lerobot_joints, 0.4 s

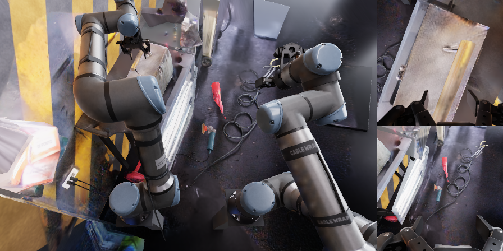R joints -72 -54 -113 -77 82 15, 377 -305 1285, 47 1 -88, 2 -100 0, 88. L joints -78 -116 -66 -88 90 -175, 693 267 1140, 0 0 -100, -12 99 0, 67. Camera -149 22 1900, 50 -2 -87, 0 -100 1
{"right_j1.pos": -71.6, "right_j2.pos": -53.7, "right_j3.pos": -112.9, "right_j4.pos": -76.5, "right_j5.pos": 81.9, "right_j6.pos": 15.2, "right_grip.pos": 100, "left_j1.pos": -77.6, "left_j2.pos": -116.4, "left_j3.pos": -65.6, "left_j4.pos": -88.0, "left_j5.pos": 90.1, "left_j6.pos": -174.7, "left_grip.pos": 76}

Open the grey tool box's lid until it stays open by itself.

{"right_j1.pos": -71.6, "right_j2.pos": -53.7, "right_j3.pos": -112.9, "right_j4.pos": -76.5, "right_j5.pos": 81.9, "right_j6.pos": 15.2, "right_grip.pos": 100, "left_j1.pos": -76.6, "left_j2.pos": -112.4, "left_j3.pos": -71.5, "left_j4.pos": -86.2, "left_j5.pos": 90.1, "left_j6.pos": -153.8, "left_grip.pos": 76}
